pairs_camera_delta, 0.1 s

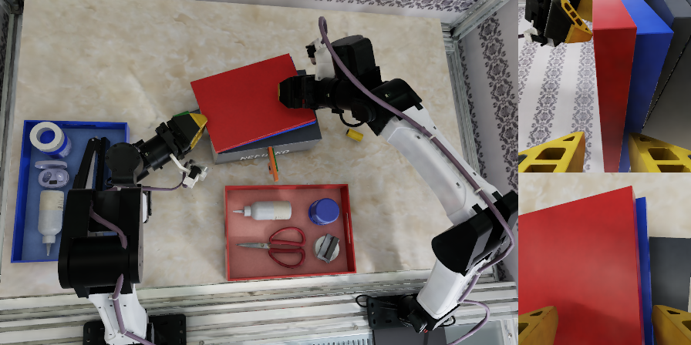R 79 -178 804, -56 -24 79, 83 -20 52, 61. L -120 -103 773, 77 -57 27, -18 21 96, 26. Camera 860, 19 -21 -96

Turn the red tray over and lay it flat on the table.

R: position x=+12 y=-7 z=-8 rotation rx=+0.3 ry=-1.9 rz=-0.7 grip=-1 | L: position x=+1 y=+0 z=-1 rotation rx=+0.0 ry=+0.2 rz=+1.2 grip=-1
